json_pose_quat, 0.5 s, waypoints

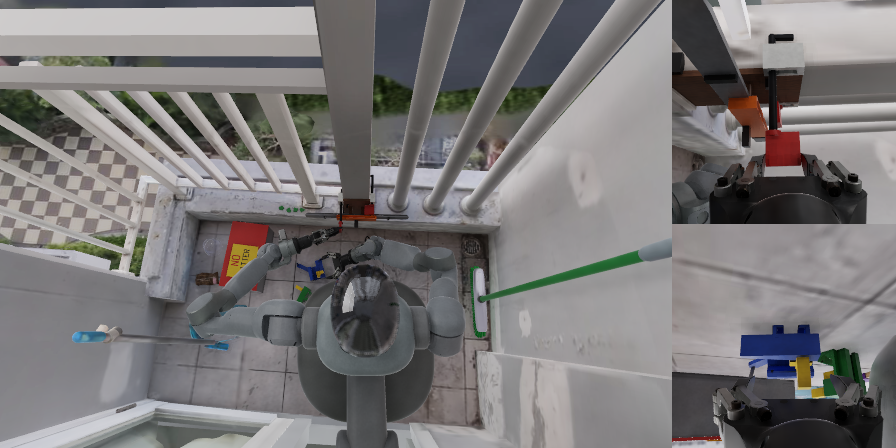R 256 200 65, -26 82 -51, -95 -30 1, 84. L 377 106 345, 38 -92 -3, -1 -4 100, 39. Camera -11 6 1834, 26 7 -96, 4 -100 -7
{"right": {"position": [0.256, 0.200, 0.065], "rotation": [0.290, -0.701, 0.514, 0.401], "gripper": 0.084}, "left": {"position": [0.377, 0.106, 0.345], "rotation": [0.681, 0.706, 0.134, 0.143], "gripper": 0.039}}

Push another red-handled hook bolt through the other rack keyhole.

{"right": {"rotation": [0.290, -0.701, 0.513, 0.401]}, "left": {"position": [0.416, 0.105, 0.347], "rotation": [0.644, 0.740, 0.126, 0.151], "gripper": 0.000}}
